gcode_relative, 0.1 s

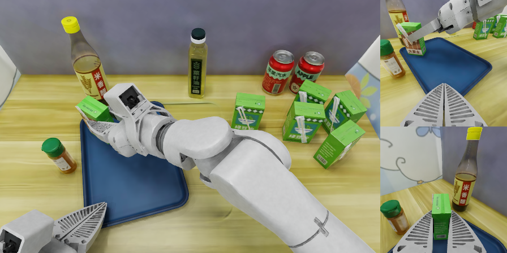R 570 325 75, 53 70 -48, 80 -60 1, 38. L 380 301 19, 73 -32 -61, -40 -92 -1, 0. Camera 208 121 556, 58 0 -82, 1 -100 0

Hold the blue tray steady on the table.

T1 G91 G1 X0.0 Y0.0 Z0.0 A0.0 B0.0 C0.0 S33.7
T2 G91 G1 X1.5 Y-0.6 Z1.7 A0.0 B-0.4 C-0.1 S0.0
